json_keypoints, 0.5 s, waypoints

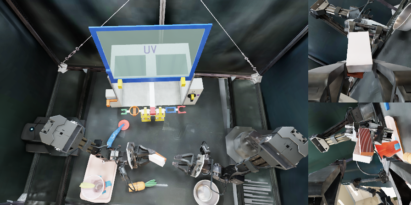R -104 -99 149, 24 97 -6, -34 3 -94, 52. L -85 -1 135, 0 -99 12, -48 -10 -87, 34. Camera -192 -4 1000, 39 2 -92, 6 -100 1
{"right": {"points": [-132.6, -215.3, 156.2, -91.4, -100.1, 183.3, -116.3, -98.0, 115.3]}, "left": {"points": [-84.6, 118.1, 121.2, -97.6, -3.7, 111.7, -72.2, 1.6, 158.5]}}

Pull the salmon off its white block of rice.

{"right": {"points": [-136.8, -212.9, 152.1, -94.7, -98.2, 180.4, -120.3, -95.3, 111.9]}, "left": {"points": [-91.5, 109.3, 112.8, -91.2, -10.7, 123.6, -82.8, -7.3, 142.0]}}
